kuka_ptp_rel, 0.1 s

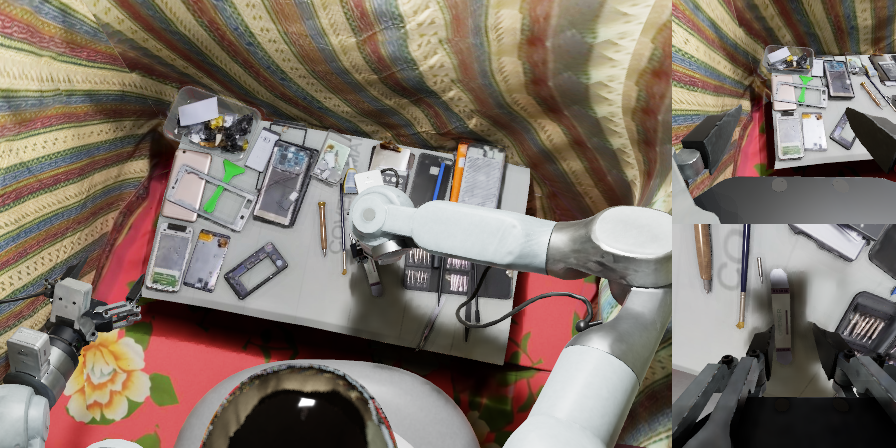R joints 11 60 -78 97 142 -28 62, 368 -76 43, 0 -1 -100, 27 -96 1, 36. L joints 121 -66 -70 -135 -34 26 24, 299 338 247, 78 -20 -59, -25 -97 1, 92. Camera 116 -24 1369, 23 2 -97, 3 -100 -1

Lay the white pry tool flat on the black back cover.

R: PTP_REL {A1 -0.26, A2 -0.01, A3 -0.18, A4 0.37, A5 -1.18, A6 0.18, A7 -0.53}
R: GRIP(36.5)
